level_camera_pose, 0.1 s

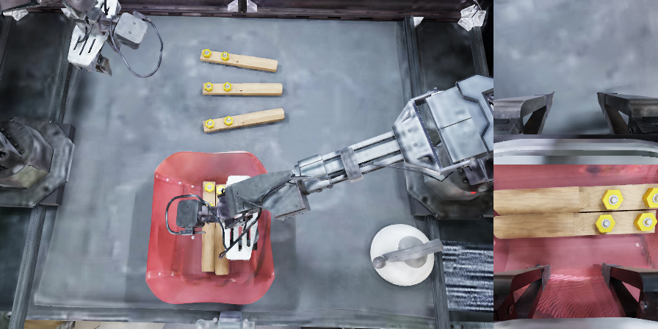R -5 778 117, 0 100 -1, 2 1 100, 57. L -280 697 450, 10 99 -3, -25 0 -97, 48. Camera 831, 0 95 30, 100 0 0
R499695279500600499502501600057 L430674363510599497475500403048

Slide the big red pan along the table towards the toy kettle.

R500695279501600499502501600057
